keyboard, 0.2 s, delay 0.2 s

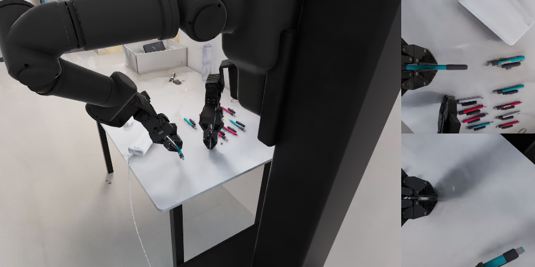R 39 602 864, 0 100 0, -98 0 19, 6. L -76 559 791, 37 83 41, 83 -50 27, 11. Camera 617, 1 54 84, 100 -1 0

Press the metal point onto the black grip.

R> a3 s5 q5 x6 L> x11
